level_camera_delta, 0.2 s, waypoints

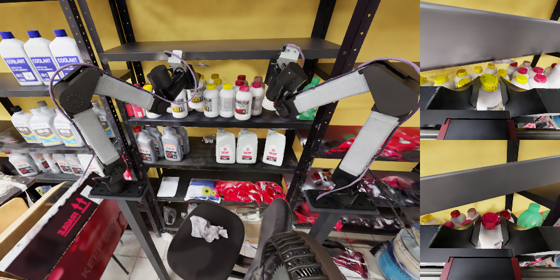R 280 230 758, 38 -24 89, 92 13 -36, 47. L -80 234 813, 43 -32 84, 89 0 -46, 48. Camera 443, -2 59 81, 100 3 0

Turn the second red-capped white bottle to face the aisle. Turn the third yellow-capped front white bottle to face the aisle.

R488527504494503493486 L491515507500501498485
